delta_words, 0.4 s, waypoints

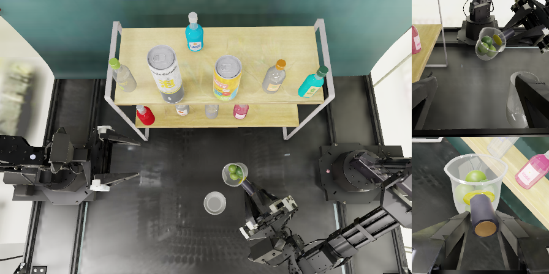R 108 690 45, -51 14 85, 66 -57 49, 20. L -182 604 118, 100 5 0, 1 -1 -100, 68. Camera 894, -2 96 27, 100 2 0

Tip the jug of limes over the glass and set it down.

R left 18 up 3 near 22 tipaway 3 ccw 6 tipright 5 close 20 L right 0 tipaway 0
